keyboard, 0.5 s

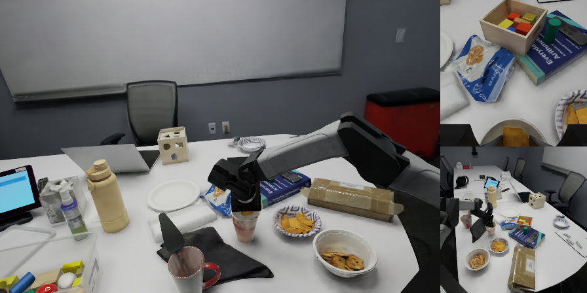R 31 522 666, 6 64 77, 100 0 -8, 34. Camera 620, -4 41 91, 100 10 0

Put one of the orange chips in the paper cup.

> f1 x3
